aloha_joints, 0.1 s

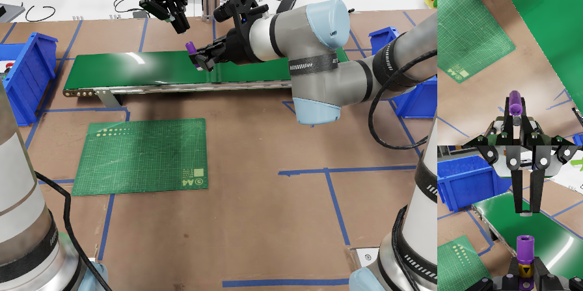R joints 103 -73 130 -200 -54 -25, 495 39 201, 49 71 -50, 82 -57 0, 18. L joints -96 -107 -83 -95 64 -58, 515 68 261, -28 -40 -87, 82 -57 0, 10. Camera -131 18 631, 65 -2 -76, -5 -100 -1
[-1.677, -1.863, -1.455, -1.655, 1.125, -1.010, 0.11, 1.799, -1.268, 2.267, -3.490, -0.935, -0.429, 0.20]

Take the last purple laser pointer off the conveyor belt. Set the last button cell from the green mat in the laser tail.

[-1.703, -1.850, -1.511, -1.570, 1.155, -1.047, 0.00, 1.799, -1.269, 2.267, -3.490, -0.935, -0.429, 0.00]
